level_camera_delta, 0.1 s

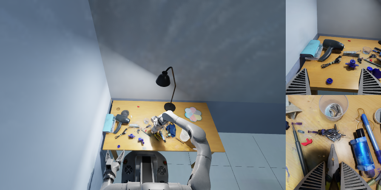R 154 1261 634, -12 98 17, 83 0 56, 34. L -187 1119 379, 3 39 92, 100 -8 0, 119. Camera 1279, 2 74 67, 100 -3 0

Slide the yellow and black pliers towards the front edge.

R500500500500500500499
